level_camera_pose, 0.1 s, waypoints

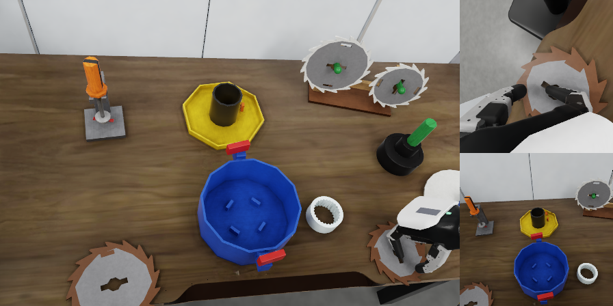R 458 707 224, 4 90 -44, -56 38 73, 27, tips -5 118 183, -5 164 178, -14 122 115, -33 124 111, -52 127 109. L -106 719 110, 14 0 99, 1 100 0, 3, tips 9 133 173, 7 154 171, 17 124 114, 36 124 110, 55 128 108. Camera 724, 12 84 53, 99 -14 0
R614677306504590456444538573027t500500500i500500500m500500500r500500500l500500500 L474680277514500599501600500003t500500500i500500500m500500500r500500500l500500500

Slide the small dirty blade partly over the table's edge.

R616678299504588453445541573033i500499500 L474680277514500599501600500000
